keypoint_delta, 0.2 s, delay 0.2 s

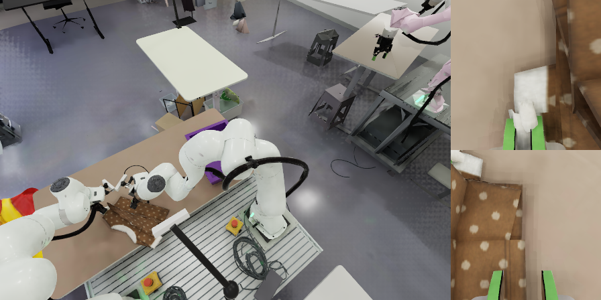R -463 1018 416, -57 81 16, 27 0 96, 32. L -637 1063 370, -3 100 6, 88 5 -48, 12. Camera 1081, 0 82 58, 100 0 0

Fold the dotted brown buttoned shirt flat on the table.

R500500500501500504499500496 L500500500490499506510500494
